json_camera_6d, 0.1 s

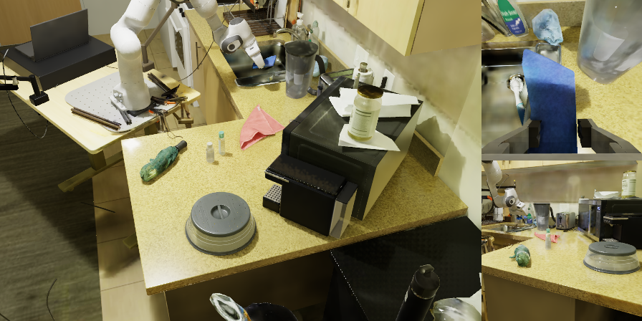R 102 -518 2376, 44 59 68, 27 63 -73, 38. Camera 1240, 0 -77 -64
{"arm": {"position": [0.102, -0.518, 2.376], "rotation": [0.859, -0.498, -0.121, 0.266, 0.635, -0.725], "gripper": 0.038}}

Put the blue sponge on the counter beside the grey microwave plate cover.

{"arm": {"position": [0.073, -0.516, 2.293], "rotation": [0.893, -0.426, -0.147, 0.190, 0.650, -0.736], "gripper": 0.035}}
